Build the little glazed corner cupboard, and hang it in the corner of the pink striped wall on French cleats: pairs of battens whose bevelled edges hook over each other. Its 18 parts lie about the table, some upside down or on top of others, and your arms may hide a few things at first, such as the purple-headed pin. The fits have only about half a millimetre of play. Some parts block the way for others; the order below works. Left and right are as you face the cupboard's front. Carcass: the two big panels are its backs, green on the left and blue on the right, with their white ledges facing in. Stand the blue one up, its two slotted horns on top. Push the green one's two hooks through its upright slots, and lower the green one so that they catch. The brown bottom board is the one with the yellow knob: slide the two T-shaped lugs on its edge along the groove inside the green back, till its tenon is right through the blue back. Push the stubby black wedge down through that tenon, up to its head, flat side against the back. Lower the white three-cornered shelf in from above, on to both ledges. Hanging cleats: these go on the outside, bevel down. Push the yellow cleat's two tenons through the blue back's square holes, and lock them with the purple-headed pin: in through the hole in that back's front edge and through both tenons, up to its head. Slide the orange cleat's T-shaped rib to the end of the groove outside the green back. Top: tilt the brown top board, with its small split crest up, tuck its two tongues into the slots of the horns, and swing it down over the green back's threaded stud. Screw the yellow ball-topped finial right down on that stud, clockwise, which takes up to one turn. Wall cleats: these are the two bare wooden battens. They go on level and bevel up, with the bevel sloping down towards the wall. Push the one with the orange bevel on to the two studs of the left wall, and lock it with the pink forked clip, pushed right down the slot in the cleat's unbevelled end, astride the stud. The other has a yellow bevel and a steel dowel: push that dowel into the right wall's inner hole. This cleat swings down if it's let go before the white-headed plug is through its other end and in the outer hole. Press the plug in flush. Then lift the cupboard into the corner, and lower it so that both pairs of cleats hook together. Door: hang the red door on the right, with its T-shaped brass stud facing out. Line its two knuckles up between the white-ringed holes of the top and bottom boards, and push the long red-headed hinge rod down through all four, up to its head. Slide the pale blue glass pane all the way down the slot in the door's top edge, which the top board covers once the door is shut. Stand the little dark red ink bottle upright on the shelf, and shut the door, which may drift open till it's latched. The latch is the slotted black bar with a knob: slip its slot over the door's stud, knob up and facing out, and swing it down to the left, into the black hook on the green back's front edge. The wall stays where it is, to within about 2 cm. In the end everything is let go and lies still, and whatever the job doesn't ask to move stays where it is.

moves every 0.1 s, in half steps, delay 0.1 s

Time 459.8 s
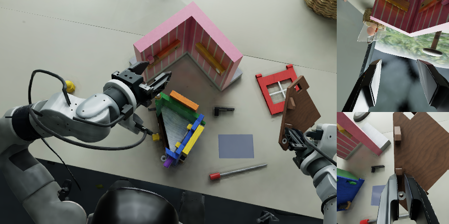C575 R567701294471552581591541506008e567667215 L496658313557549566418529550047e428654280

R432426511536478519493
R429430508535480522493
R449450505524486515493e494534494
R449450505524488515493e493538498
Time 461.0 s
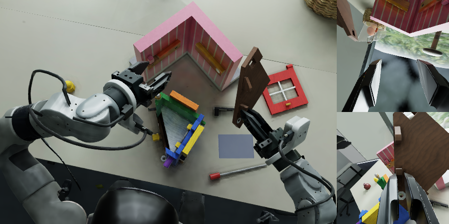C575 R535677299442504581571551549008e564683217 L496658313557549566418529550047e428654280

R426466513516488516493
R423468517516488516493
R431472516513490512493
R433480520510492509493
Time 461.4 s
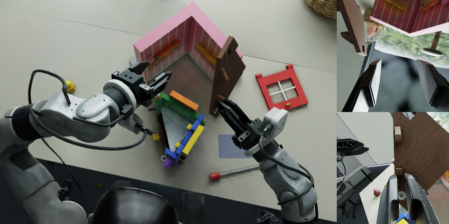C575 R524671302437492577564551558008e562687224 L496658313557549566418529550047e428654280

R433484526509492507493e471536557
R431484527510492509493e466536561
R455494516504494505493
R466504516
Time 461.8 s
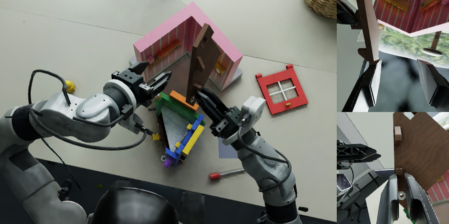C575 R513667306434484573559550564008e558693233 L496658313557549566418529550047e428654280

R469498520501498504493
R464494519504498505493
R472498516
R477496512
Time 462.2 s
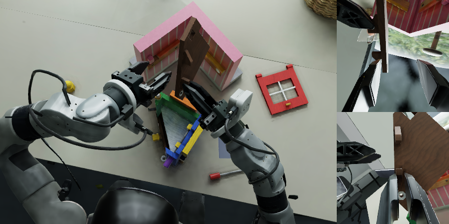C575 R507667310434483573558550564008e555694238 L496658313557549566418529550047e428654280

R480494509
R479494507503496503493
R481494507
R481494507
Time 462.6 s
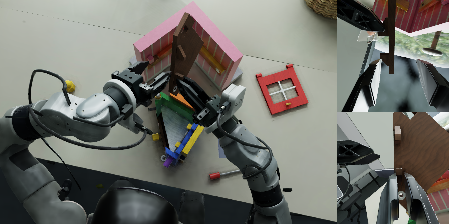C575 R505667312433483573558550565008e554695241 L496658313557549566418529550047e428654280

R480494505
R486494503
R492494501
R495492498
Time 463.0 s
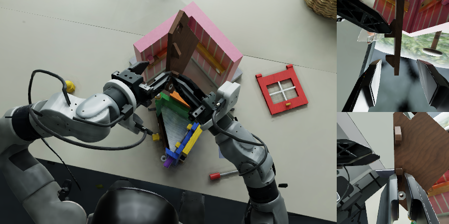C575 R503667313433483572557550565008e552695243 L496658313557549566418529550047e428654280

R494492496
R494492496
R494490496
R494492496
R495494498
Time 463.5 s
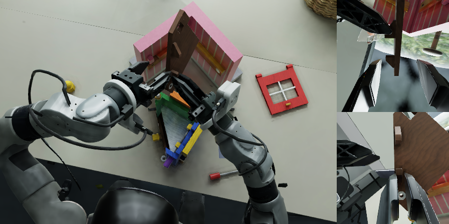C575 R502667313433482572557550565008e552695243 L496658313557549566418529550047e428654280

hold
hold
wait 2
L510508511
L517516519
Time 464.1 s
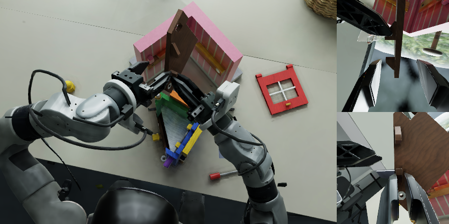C575 R502666313433481572557550566008e552695243 L496658313557549566418529550047e429654280

L517516519
L513516519
L512514517
L512514515
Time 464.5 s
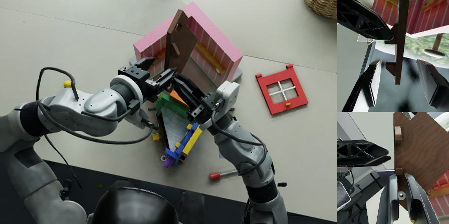C575 R502666313433481572557550566008e552695243 L499661316558548566418529550047e431656282

L511512513
L510510511
L507508508
L507508508
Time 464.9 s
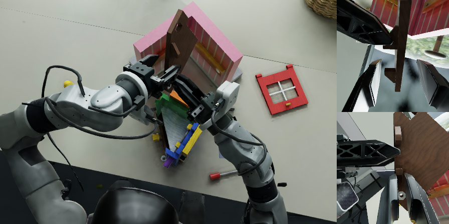C575 R502666313433481572557550566008e552695243 L500662318557549566418529550047e433657283

L510508509
L509508507
L504504505
hold
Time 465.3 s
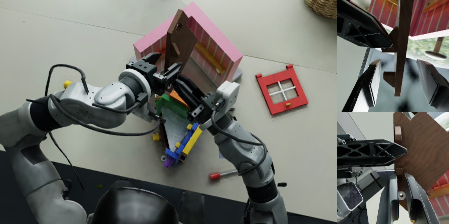C575 R502666313433481572557550566008e552695243 L501663320557548566418529549047e433657283

L504502499
L503502497
hold
hold
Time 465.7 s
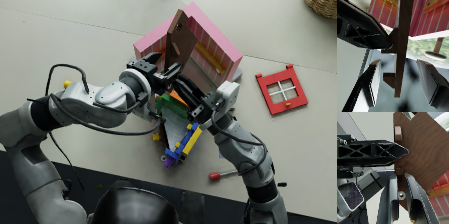C575 R502666313433481572557550566008e552695243 L501663320557549566418529550047e434657283

hold
L500500500502500499460
L500500500502500499460
L500500500500500500466
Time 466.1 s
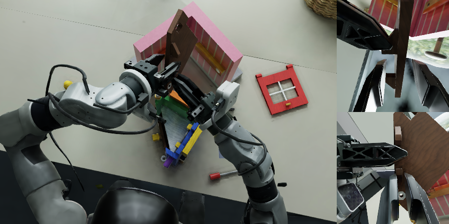C575 R502666313433481572557550566008e552695243 L501664319557548566418528550013e434657283

L500498500500500500486
L498498501500500500490
L498500501500500500490
L498500501500498500490
L499498503
L500498500
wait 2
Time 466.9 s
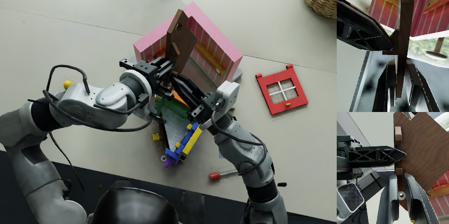C575 R502666313433481572556550566008e552695243 L502664319557548566418528550010e434657283

R502500499500500500536
R500500500500500500536
R500502500500500500527
R500502500500500500508
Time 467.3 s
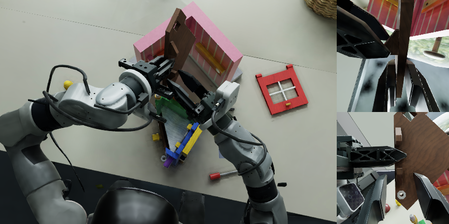C575 R502666313433481572556550566038e552695243 L501664320556549567417528548010e434657283

hold
hold
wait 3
R513506489
R521510480499502498500
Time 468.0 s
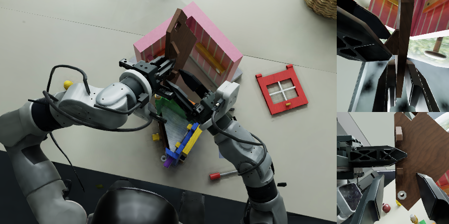C575 R502667313433481571556550566042e552695242 L501663320557548567418528549010e434657283

R523506475
R513498483
R512498485
R512500485
